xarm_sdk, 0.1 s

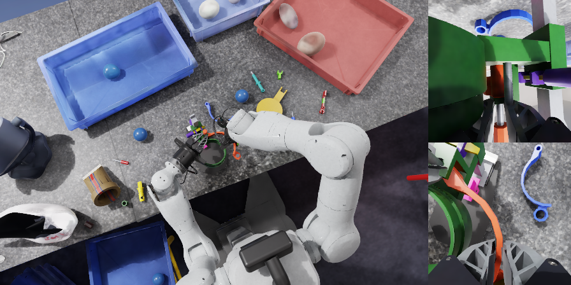R 435 -106 166, 21 7 -98, 45 -89 3, 7. L 479 -14 184, 46 -86 -22, 88 46 7, 7. Camera 191 77 1257, 22 -10 -97, -41 -91 0
right.set_servo_cartesian([435.0, -106.5, 166.4, 178.5, -12.5, 26.9])
right.set_gripper_position(76)
left.set_servo_cartesian([479.5, -13.9, 184.4, 163.0, 77.0, 101.0])
left.set_gripper_position(79)

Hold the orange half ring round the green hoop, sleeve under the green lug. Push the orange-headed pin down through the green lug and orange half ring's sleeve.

right.set_servo_cartesian([435.1, -106.8, 166.3, 178.4, -12.5, 26.9])
right.set_gripper_position(0)
left.set_servo_cartesian([479.0, -12.3, 180.4, 160.4, 79.8, 98.5])
left.set_gripper_position(0)
